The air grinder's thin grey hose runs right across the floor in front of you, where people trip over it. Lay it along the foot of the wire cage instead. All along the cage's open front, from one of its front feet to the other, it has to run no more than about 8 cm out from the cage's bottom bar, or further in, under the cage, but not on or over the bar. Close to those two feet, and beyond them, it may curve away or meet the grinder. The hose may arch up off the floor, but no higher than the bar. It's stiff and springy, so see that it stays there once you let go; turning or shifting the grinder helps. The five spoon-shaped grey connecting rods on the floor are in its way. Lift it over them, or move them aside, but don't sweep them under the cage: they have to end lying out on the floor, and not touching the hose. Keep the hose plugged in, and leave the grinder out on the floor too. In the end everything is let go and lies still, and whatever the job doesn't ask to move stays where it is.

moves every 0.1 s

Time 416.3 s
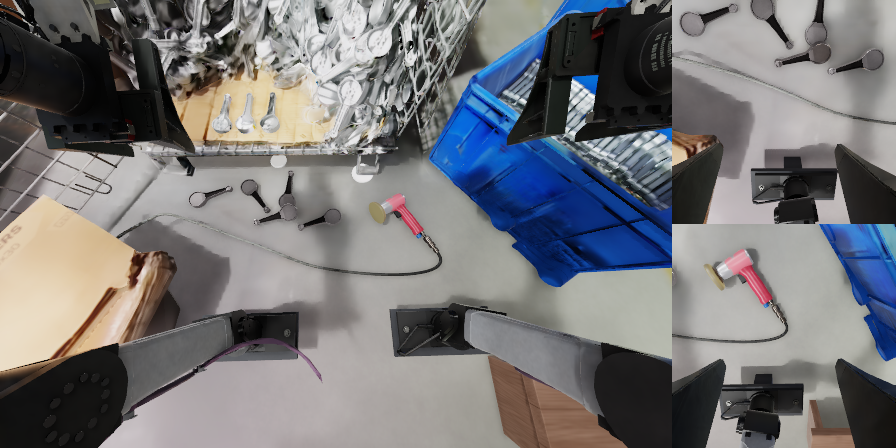C571 R568559302501588548600498503087 L435562302501589547600497503087

R498506498498499500500 L503508497498501500500
R496512497496498500500 L506516495497501499500
R494522496494497500500 L511527495496502499494
R492526496494495500500 L515530496499503500494
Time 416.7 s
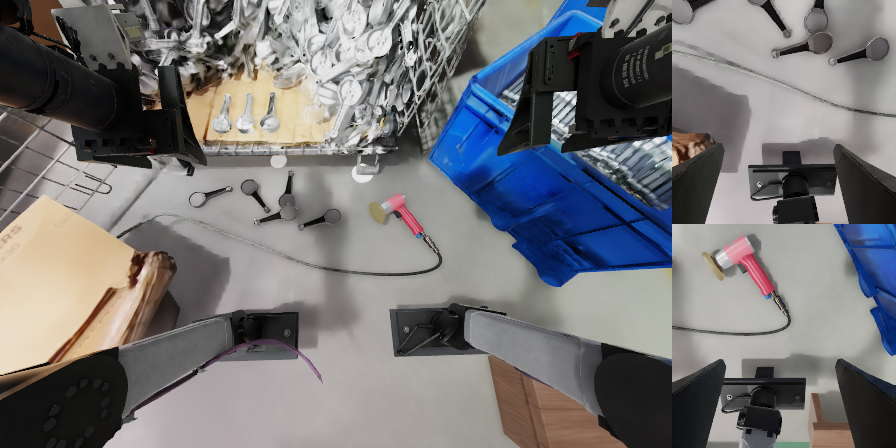C571 R567565301499591541600499504087 L437570302503591540600496501083

R492521497496495499500 L514523495
R491520497497494498500 L513524498502501500494
R491522497497493498500 L513527503504501500494
R492527497496492497500 L514532504503501500500
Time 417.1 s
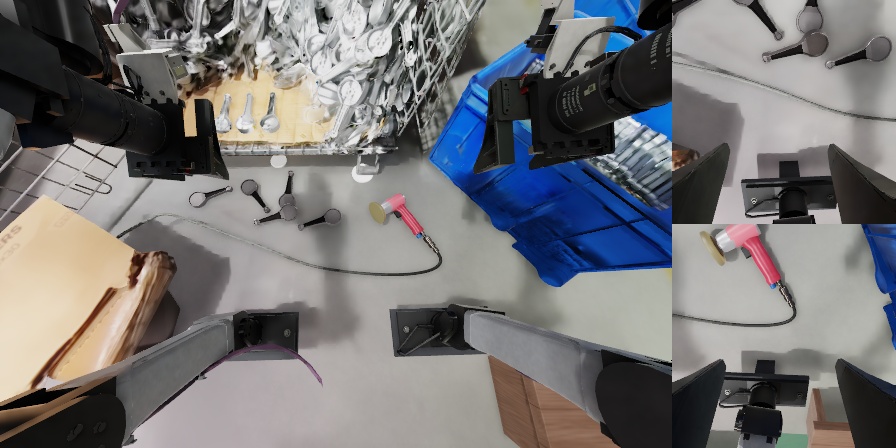C571 R564575300497594533600500509087 L441582302504591541600496498076

R493529499496491497495 L514533506503501500493
R492529500496491497495 L514533509504500501493
R493528500496491496500 L513531509505500501500
R493529501496491496500 L513531508505499501494
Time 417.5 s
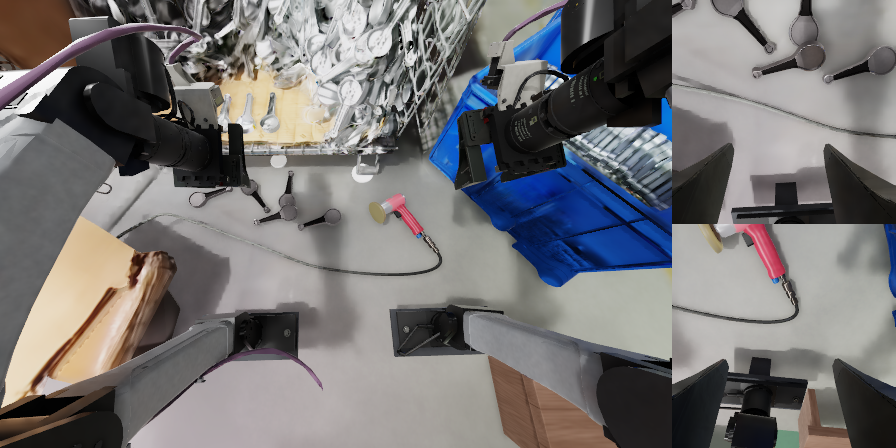C571 R561586300496596527599500517083 L445595306504590543600497497068

R493531501495491496500 L512531509505499500494
R494533502495491497500 L512531509505499500500
R494535502494491497500 L512532510505500500494
R493536502493490497500 L513535510504500501494
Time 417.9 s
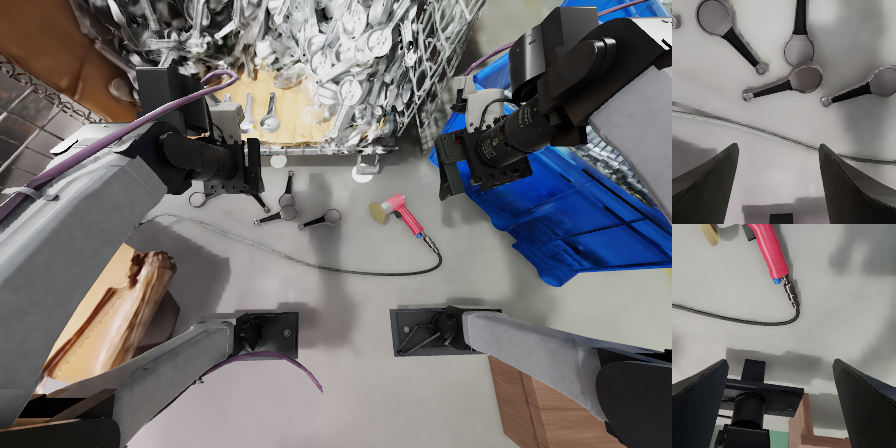C571 R559597300496598520597499525083 L449607310504587549600498496060

R493535502493490497500 L513536510
R493535503493490496495 L513539509501500501494
R493536503493491496495 L512540510502500501494
R493535502493491497500 L512539509
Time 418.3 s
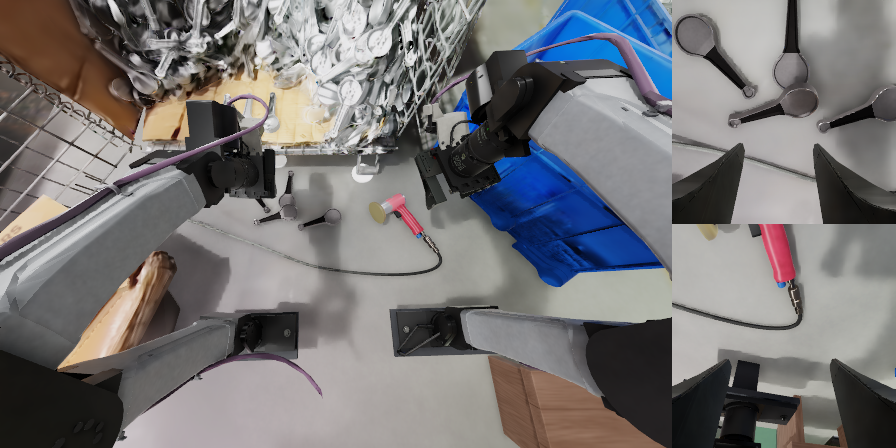C571 R556609301496599512594500533078 L453619315504585553600499495053

R495535502494491497500 L510539511502499501495
R496536504495490497500 L509538515503499501495
R496535504495490497500 L508537515503498501500
R498536503494491497500 L506535519504499500500
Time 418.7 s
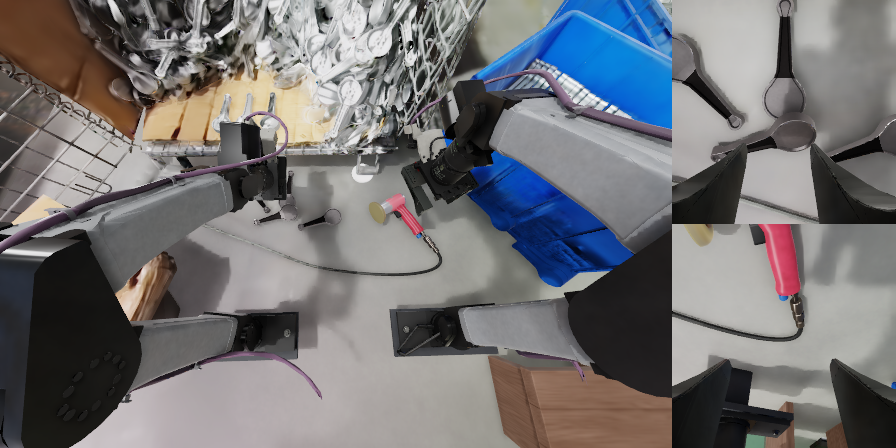C571 R555619302497600506592500539078 L456630320503583556600500495048

R499536503495491497500 L504533522506499500500
R500534503496491497500 L503529523507499500500
R500524502497492497500 L502522514504499500500
R500520502498493498500 L502519511503500500500
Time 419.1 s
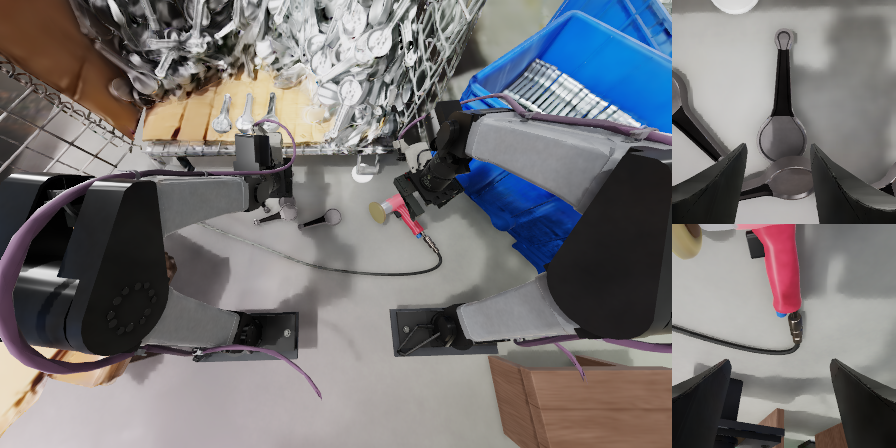C571 R554630303499600501589501546078 L457640329503577563600500496048

R500518503498494498500 L502516512503500500500
R500519502498494498500 L502516511503500500500
R500518501498494498500 L501514509
R500515501498495498500 L501509509503501500500
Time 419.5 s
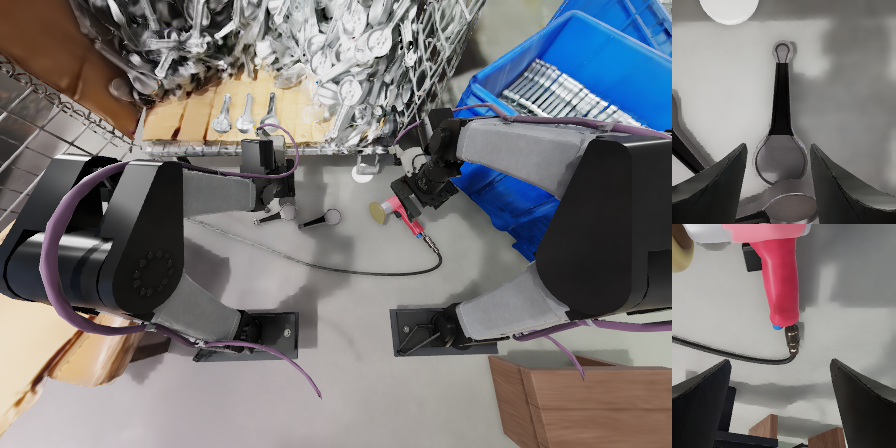C571 R554635304500600499587501549078 L457646332503576565600500496048

R500512501499495499500 L501506510503501500500
R500511501499495499500 L501505510503501500500
R500510501499496499500 L501506509503500500500
R500511501499496499500 L501504511503501500500
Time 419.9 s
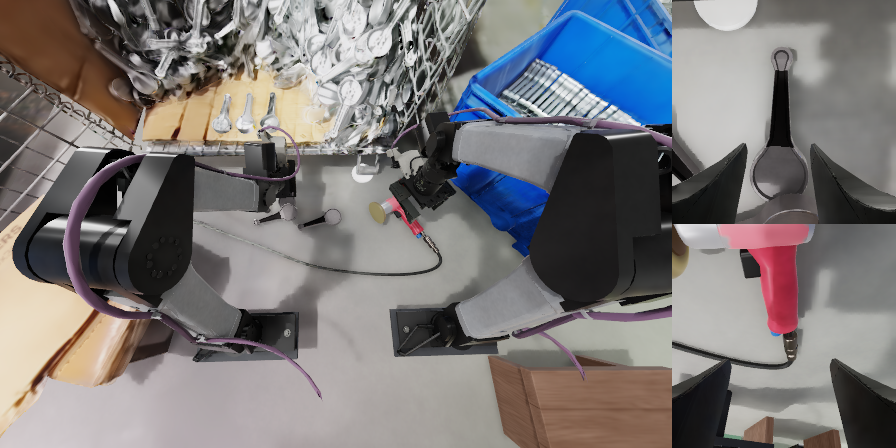C571 R555638304500600498586501550078 L457648334503574567600500496048

R499511501499496499500 L501503510503501500500
R499508500499496499500 L501501509
R500505500499497499500 L501498509503501500500
R500504500500497499500 L500497508
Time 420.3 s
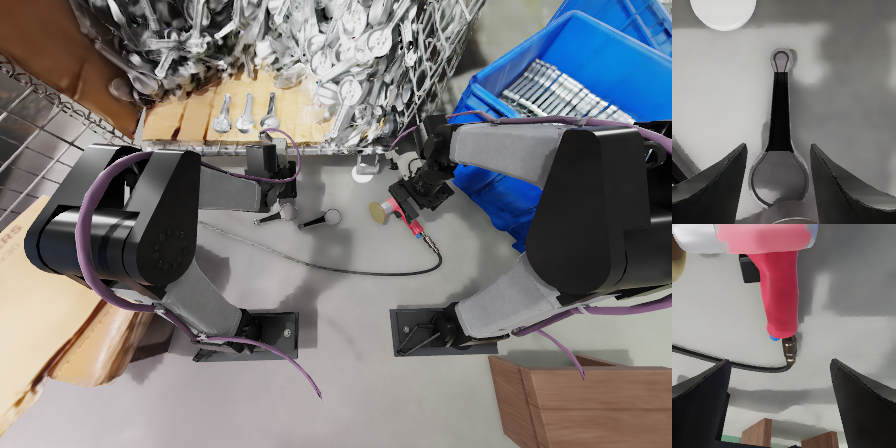C571 R555639305500600498586501551078 L457650334503574567600500496048

R500503500 L501496508
R500503500 L501496508
R499503500 L501496507
R500502500 L501497506
